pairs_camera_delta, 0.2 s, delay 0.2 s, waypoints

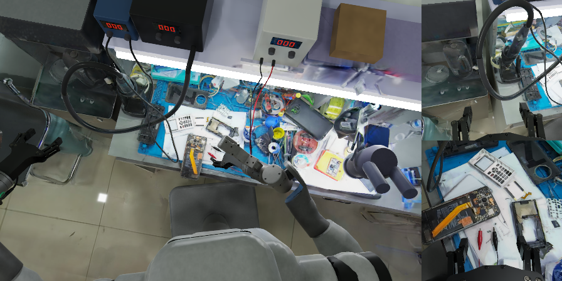R 31 34 943, -60 -29 74, 55 -82 13, 72. L -435 -9 718, 27 -65 71, 95 29 -9, 72. Camera 1007, 0 -18 -98

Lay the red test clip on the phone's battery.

R: position x=-15 y=+15 z=+14 rotation rx=-2.0 ry=+0.5 rz=+0.9
